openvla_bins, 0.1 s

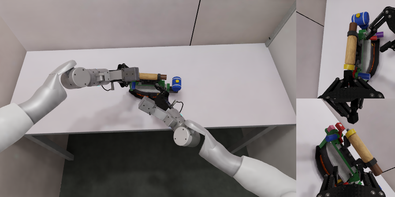R 24 -27 838, -41 -60 68, 54 -77 -35, 42. L -58 -96 812, 63 -14 76, 11 99 9, 0. Camera 867, -1 -47 -88

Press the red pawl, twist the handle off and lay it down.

128 121 124 121 147 113 148 125 124 132 118 123 115 0
